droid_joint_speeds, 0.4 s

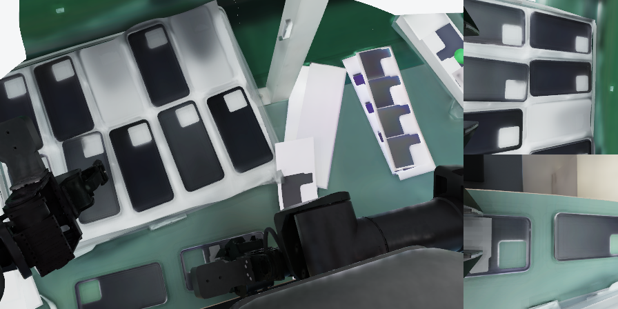R joints -23 -30 81 -130 -27 74 1, 158 59 33, 3 46 -89, 100 -4 1, 38. L joints -42 79 -72 -134 116 15 63, 373 264 169, 49 5 -87, 9 -100 0, 88. Camera 183 42 865, 22 -6 -97, -27 -96 0

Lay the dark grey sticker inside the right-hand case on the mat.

[0.00, 0.00, 0.01, 0.01, 0.00, -0.02, 0.00, 0.69, 0.00, 0.00, 0.00, 0.00, 0.00, 0.00, 0.00, 0.18]
